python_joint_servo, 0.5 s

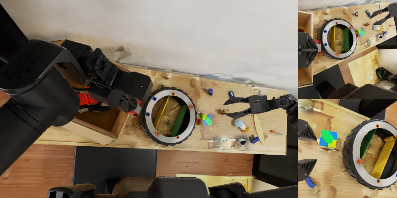R joints 25 -138 27 -90 -60 -43 60, 354 -409 157, -16 36 -92, 97 23 -8, 40. L joints 6 137 29 -111 85 10 -77, 314 113 419, -20 -54 -82, -94 34 0, 0. Camera 277 230 1019, 9 -27 -96, 8 -96 28
right.servo_j([0.430, -2.403, 0.468, -1.576, -1.042, -0.748, 1.053])
right.gripper.move(0.040)
left.servo_j([0.105, 2.396, 0.510, -1.933, 1.481, 0.181, -1.347])
left.gripper.move(0.000)

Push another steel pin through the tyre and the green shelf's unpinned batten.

right.servo_j([0.296, -2.532, 0.689, -1.699, -0.754, -0.457, 0.798])
right.gripper.move(0.041)
